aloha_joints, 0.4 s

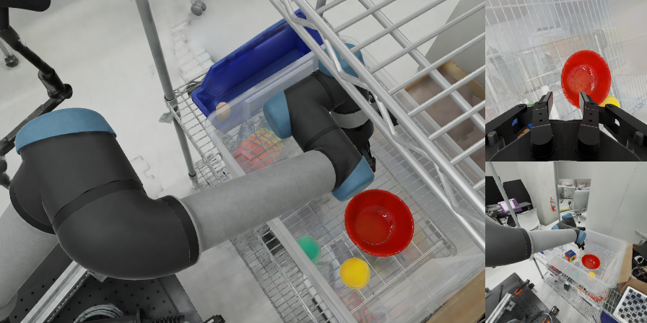R joints -182 -42 67 -121 -116 14, 791 -4 159, 8 -45 -89, -32 -86 40, 40. Camera 377 -169 1080, 21 32 -93, 84 -54 0
[-3.178, -0.739, 1.178, -2.112, -2.032, 0.244, 0.47]

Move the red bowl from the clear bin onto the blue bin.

[-3.189, -0.660, 1.136, -2.150, -2.031, 0.233, 0.47]
